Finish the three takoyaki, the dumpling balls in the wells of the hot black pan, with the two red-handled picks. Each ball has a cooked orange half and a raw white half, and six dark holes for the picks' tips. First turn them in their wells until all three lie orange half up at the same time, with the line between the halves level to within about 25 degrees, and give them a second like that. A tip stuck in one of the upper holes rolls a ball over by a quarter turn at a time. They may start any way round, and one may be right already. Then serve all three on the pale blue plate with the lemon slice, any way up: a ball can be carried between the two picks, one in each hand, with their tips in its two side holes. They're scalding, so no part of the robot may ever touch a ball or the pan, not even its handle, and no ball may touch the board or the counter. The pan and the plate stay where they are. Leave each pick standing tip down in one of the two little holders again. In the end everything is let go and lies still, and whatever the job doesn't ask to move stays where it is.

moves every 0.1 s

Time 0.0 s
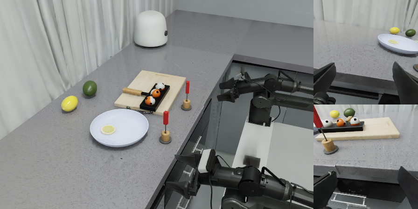C534 R574678540408534521525508596099 L517671417408520534534493594099

R497488494499496496460 L502493510499506495460
R493475488498492491460 L504486521498512489460
R486462484498489489463 L504477530496516486464
R480449484499488490482 L502471533495516485482
R475450484500490491494 L500472534494515486493
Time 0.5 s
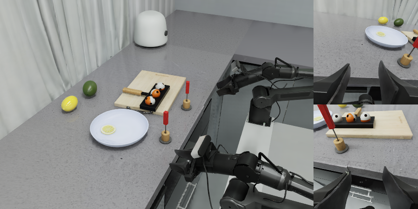C534 R571671535413549509515509598050 L519666426420536547548493587049

R472454484501491491500 L499474536493514486500
R477464487501494494500 L500480529495511490500
R476469488502496495500 L500482532494509491500
R474470489502497496500 L499482535493508492500
R473469489502497497500 L497481536493507492500
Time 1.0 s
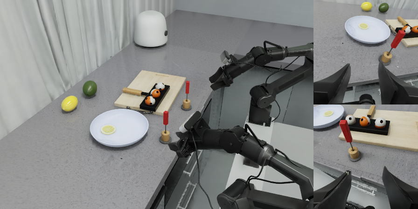C534 R562661529420560500506507600050 L520659439436553556561492578048

R472471488503497498500 L496481537493505494500
R472475487504497498500 L497485539492506495500
R472477487504498498500 L498488538492506496500
R479479492503499500500 L498490526494504498500
R482482494502499501500 L498493521495502500500
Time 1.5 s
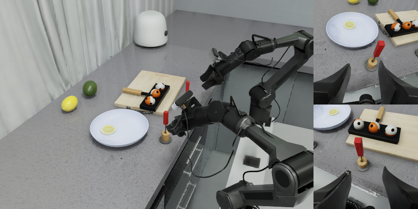C534 R552657524425566498502504600050 L520655454446564555567494574048

R484485496502499502500 L498496518495502500500
R484485496503499502500 L497496517496501501500
R485484496502499503500 L497495514497501501500
R486482497502499504500 L497495511
R488482497502500505500 L497494508498500502500
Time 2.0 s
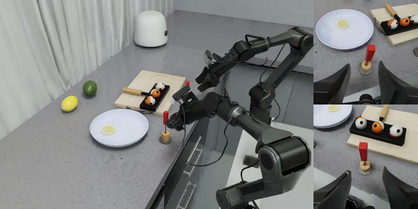C534 R548658522428570499501503600050 L520657461448567553569496572048

R489481498502500505500 L498493507
R489481498501500505500 L498493507498500502500
R489481499501499505500 L497493506
R490481499501499505500 L497493504498500502500
R492481500501500505500 L497492501
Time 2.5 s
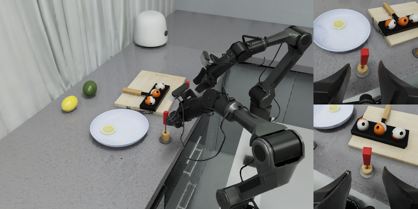C534 R546659520429570499500502600050 L520658465449568553570497571048

R494480501501500505500 L498491499
R495480501501500505500 L498492497
R495481502501500505500 L498492496
R496481502501500505500 L498492496
R496482502501500505500 L498492496
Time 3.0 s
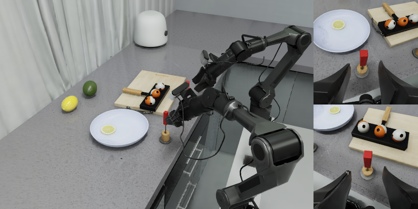C534 R544657520428569498500502600050 L519657465449568552570498571048

R498485502501500504500 L498493497
R499490502501500503500 L499495497
R501494502 L500496498
R501496502 L500497499
R501498501
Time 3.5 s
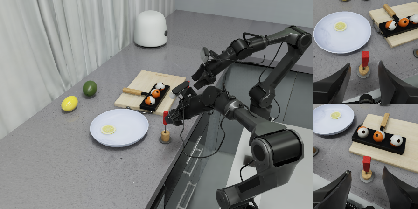C534 R544654520426567499500501600050 L519656465448568552570500572048

hold
hold
hold
R496503500500501500500 L497503502500499500500
R492507499500503500500 L495507505500498500500
R488511499500505500500 L491511508500496499500
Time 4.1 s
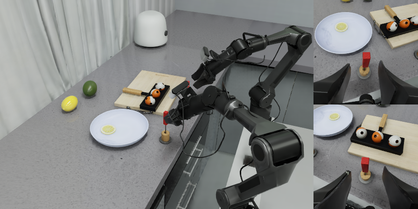C534 R543654521425566501502501600050 L518656465446568551568500573048

R485514498500506499500 L490514511500496499500
R485514498499505499500 L491513511500497500500
R488513498499504499500 L492511509501497500500
R490510498500503500500 L493510507
R491509499500503500500 L494510505500498500500
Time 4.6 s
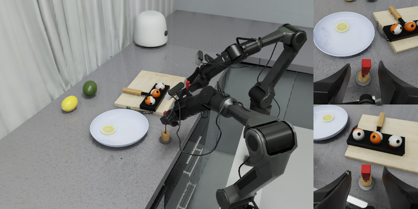C534 R538658521425566506509501600050 L515659468444567549565499576048

R492510500500503499500 L494511504
R492510501500503499500 L493512503499497500500
R492510501500503499500 L493512503499497499500
R494507500 L495510501
R497505500 L498507500
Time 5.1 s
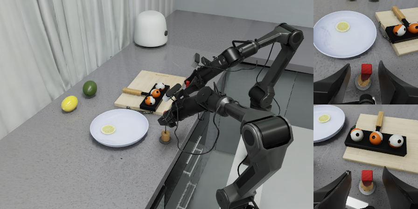C534 R536660521426566508512502599050 L513661470443567547562498578048

R499503501 L499505499
R499503501 L499505499
R499503501 L499505499
R500503500 L499505499
R500503500 L499504499
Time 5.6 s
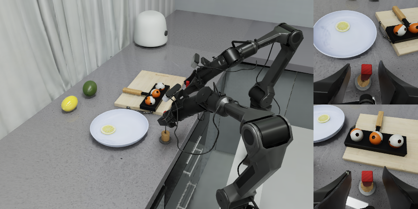C534 R535661521426566508512502599050 L513662470443567547562498578048

R500502501 L499503498
L500502499
hold
hold
hold
R501501500501500500460 L500500500499501500460
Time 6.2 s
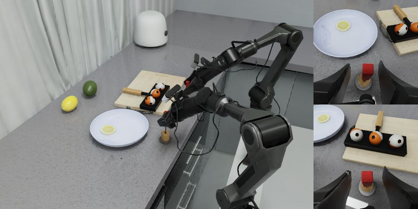C534 R535661521426566508512502599042 L512662470443567546562499579041

R501501500501500500460 L500501500499501500460
R502497501500500501466 L501496499501500501467
R503493502499501502485 L502492498503500501486
R506482503498501506488 L503484496505500502487
R509471504496500509488 L503475494508500503487
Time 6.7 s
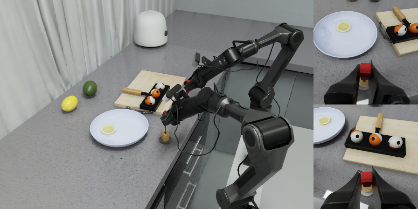C534 R536658521424564508512503599013 L513660469442566548562498578014

R511460506496500512488 L503469494508501504487
R512454506496499514490 L502468494508501504490
R507457505497498511490 L500469497505503503490
R502461504498498509490 L497468500503503502490
R490471500499497505490 L492473506500504501490
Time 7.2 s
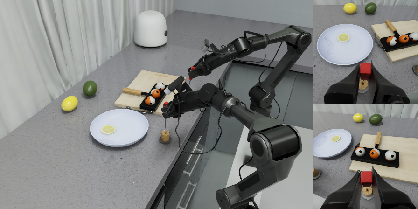C534 R538644522415553504509508599013 L513650469441560554565495576013

R480478498500497502490 L488479510497505500490
R468485495501497499490 L485487516494507498490
R459491492502496498490 L483493520493508497490
R465493493502496499490 L486495518495507497490
R464492493501495500490 L487495517497509498490
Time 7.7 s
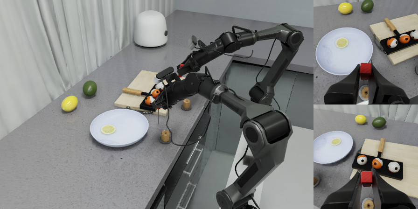C534 R527642521418557503506504600013 L506647473447567552570500571013

R460490492500494501490 L486493517499510498490
R455487491500493502490 L485492519499512499490
R469487493499495503490 L491491515501508499490
R469486493499494505490 L491490515503509500490
R466483493499494506490 L490489516504510499490
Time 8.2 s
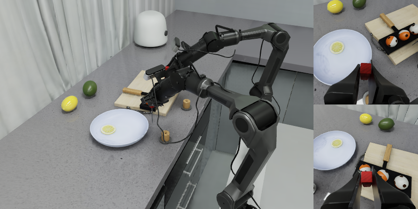C534 R512643519421561498498501600013 L500649478457572554580503560013

R464482493499494507490 L489488516504511500490
R467481494499494507490 L490487516505511500490
R473480495498495508490 L491486514506511500490
R477478496498496508490 L493485513507510501490
R485477496497497508490 L498484510507506500490
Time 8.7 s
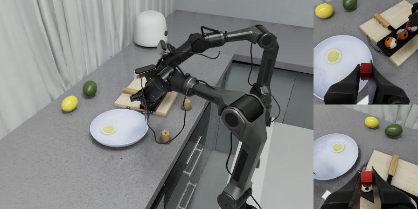C534 R500645517422562493490499600013 L494651482465573559588503548013

R489479498497498508490 L499483510508505501490
R491481499496499507490 L500483509508504500490
R491481499496499507490 L499482509508505500490
R492480499496500507490 L500482509508504500490
R494483500497500506490 L500482508508504500490
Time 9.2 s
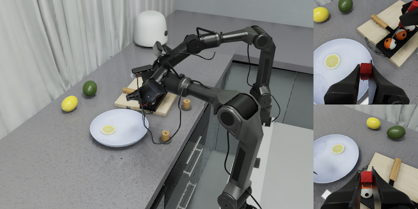C534 R496647517422562492488498599013 L492651483469573561591503542013

R496485500496500505490 L501482508509503500490
R497487501497500505490 L501481508509503500490
R499486501497501505490 L503481508508502500490
R500485500496501505490 L504480507508501500490
R501485500496501504490 L505480506508500499490
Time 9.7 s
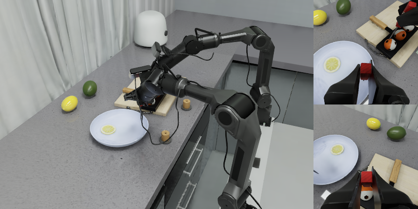C534 R495647517422561492488498599013 L491652484470572563592504539013

R501485500497501504490 L505480506508500499490
R501485500496501504490 L505481506508499499490
R501484500496501504490 L505481506507499499490
R501485500497501504490 L505483504506499499490
R501486500497500504490 L504486503505500500490
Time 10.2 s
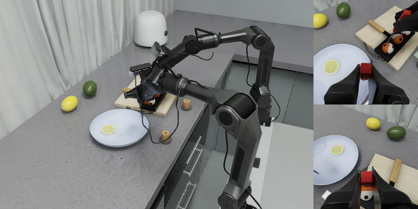C534 R495647517422561491488499599013 L491649485471569566592501539013

R501487500498500504490 L504491502503500500490
R500489500499500503490 L502496501
R500492500
R499496500
R499497500
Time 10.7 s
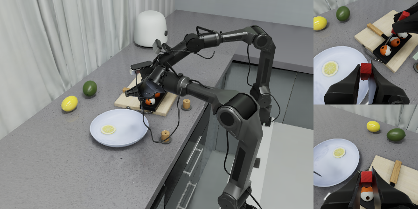C534 R495645517420559490489501599013 L492647486471568567592500540013

R499498500
hold
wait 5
R499503500
R498506500
R498507500500500499490
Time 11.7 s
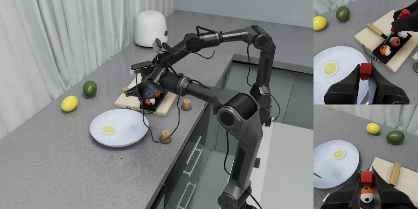C534 R495644517419558490489501599013 L492647486471568567592500540013

R498510500
R499514500500500496490
R498516500500500496490
R498518500500500495490
R498518500500500495490
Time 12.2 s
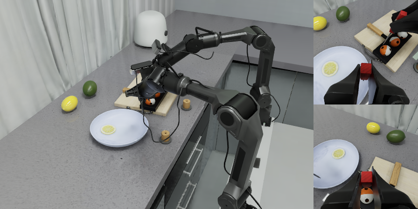C534 R494645517420559490488500599013 L492647486471568567592500540013

R499517500500500495490
R500514500500501496490
R500512500499501497490
R500511500499501497490
R500511499499500497490
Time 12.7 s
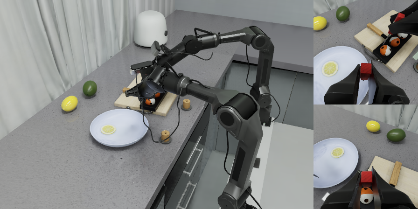C534 R494646517420560491488499599013 L492647486471568567592500540013

R503511500499500496490
R506511501499501496490
R508510501500501496490
R509508502499501497490
R509503501
R510500501
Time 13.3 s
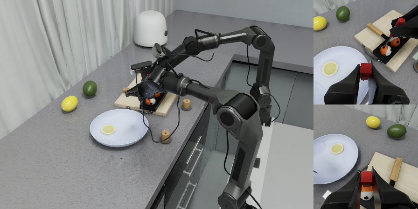C534 R496649518422562491488500599013 L492647486471568567592500540013

R509499502
R509501502
R509503502
R509504502
R509505502
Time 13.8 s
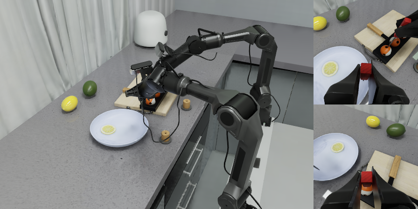C534 R498648518422561491488500599013 L492647486471568567592500540013

R508505502499501498490
R507505501
R507506501500500497490
R507507500499500497490
R507509500500500497490
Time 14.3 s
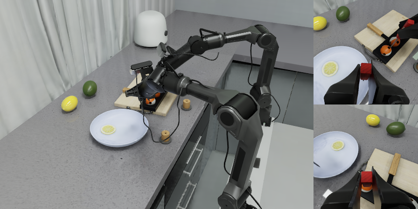C534 R500648518422562491489500599013 L492647486471568567592500540013

R507510500499500496490
R505508499499500497490
R503505499
R502504499
R502504499
R502503499
R501501499499500499490
R502499499
R503497499499500500490
R504494500
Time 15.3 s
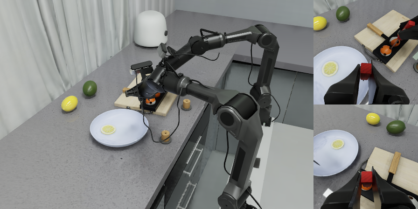C534 R501649518422562491488500599013 L492647486471568567592500540013

R505493500499500501490
R506493500
R505494502
R505495503499501499490
R504495504499502499490
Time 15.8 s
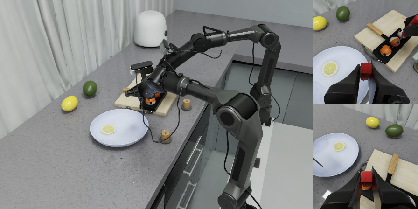C534 R503645519421560491488500599013 L492647486471568567592500540013

R504494505
R503496504
R502499506498502498490
R502500508497502497490
R502500509497503496490
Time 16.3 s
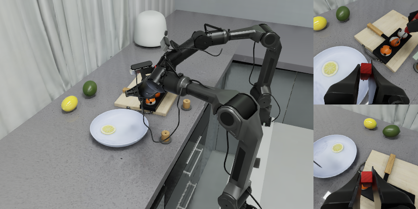C534 R503643521421560492491501600013 L492647486471568567592500540013

R502501509497502495490
R501501509497502495490
R501503507498502495490
R501505506497502494490
R500508507497502494490
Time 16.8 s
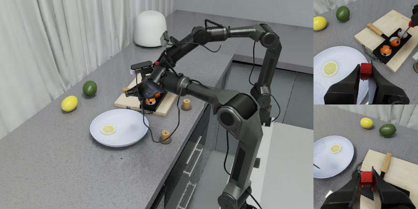C534 R504641524422562493494503600013 L492647486471568567592500540013

R499510508497502493490
R499511508497502493490
R499511508497501493490
R499511508497501493490
R499511507497501493490
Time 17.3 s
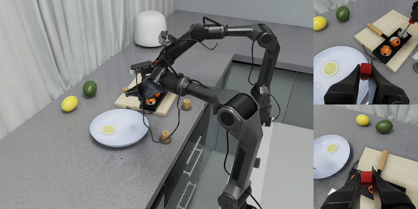C534 R503641528425566494497506600013 L492647486471568567592500540013

R499511506497502493490
R500512506497502494490
R500512506497502495490
R500513507498502495490
R500513507498502495490
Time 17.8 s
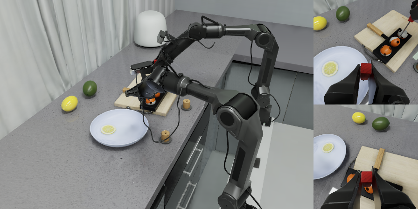C534 R503642531427568495500507600013 L492647486471568567592500540013

R500512504498501495490
R501511501498500495490
R501509499498500496490
R501509498498500496490
R501509499498500496490
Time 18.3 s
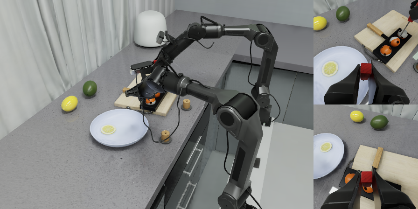C534 R502643532427569495501507600013 L492647486471568567592500540013

R501508499498500496490
R501507499498500497490
R501504499
hold
hold
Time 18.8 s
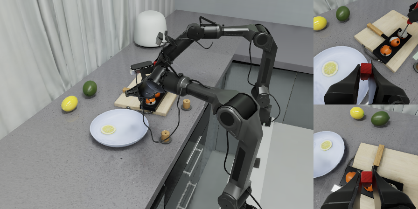C534 R503645532429571494501509600013 L492647486471568567592500540013

hold
R499504500
R498507500500500499490
R498508500500500498490
R498509500
R498509500500500498490
R499508500
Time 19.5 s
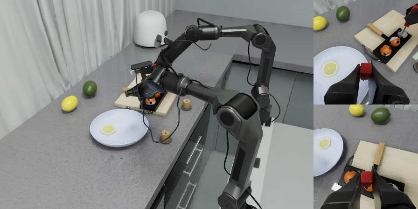C534 R502647532431572494501509600013 L492647486471568567592500540013

R499508500
R500505500
R499503500
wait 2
R498499502
R497497504
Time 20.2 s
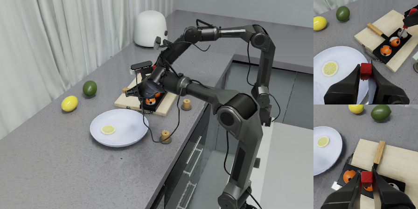C534 R502649532432573494501509600013 L492647486471568567592500540013

R497496505500501501490
R496494505
R496495505500502502490
R496496506
R496497506
